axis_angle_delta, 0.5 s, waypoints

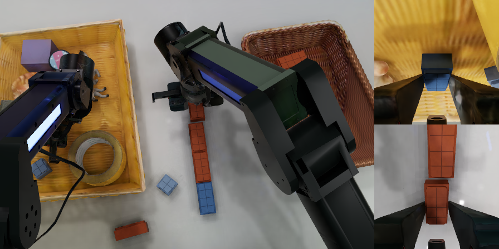R 450 -102 23, -2 -2 -100, 12 99 -3, 31. L 478 222 23, 12 56 -82, -98 22 1, 31. Camera 210 -22 802, 25 -6 -97, -24 -97 0

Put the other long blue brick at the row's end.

right position: -0.2 0.5 0.2; rotation: 0.59 -0.81 0.06 1.3; gripper: 0.0
left position: 0.0 0.0 0.0; rotation: -0.63 -0.64 -0.43 0.1; gripper: 0.0
